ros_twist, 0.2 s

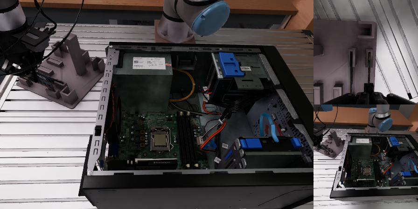R 305 -444 63, -5 -11 -99, 90 -44 0, 3. Camera 742 -130 493, -61 6 -79, 4 100 5

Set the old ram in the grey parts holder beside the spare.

twist: {linear: {x: 0.003, y: 0.003, z: -0.012}, angular: {x: 0.00, y: 0.00, z: 0.00}}
gripper: {position: 0.000}
